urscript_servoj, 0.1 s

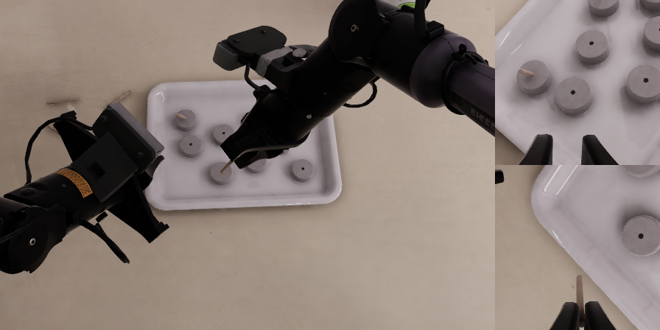R joints 31 117 -79 38 59 -34, 290 0 116, -16 50 -85, 65 -59 -47, 2. L joints -40 85 -26 -23 -14 41, 289 112 97, 65 -39 -65, -69 -67 -28, 16. Camera 6 -1 696, 42 -1 -91, 4 -100 3
servoj([0.5458, 2.0360, -1.3831, 0.6719, 1.0301, -0.5979]) # right
rq_move(249) # right
servoj([-0.6927, 1.4885, -0.4610, -0.3990, -0.2531, 0.7156]) # left
rq_move(214) # left

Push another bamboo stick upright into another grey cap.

servoj([0.6185, 2.0190, -1.3789, 0.5297, 0.9269, -0.4558]) # right
rq_move(255) # right
servoj([-0.5164, 1.5212, -0.5564, -0.3407, -0.0253, 0.8003]) # left
rq_move(213) # left
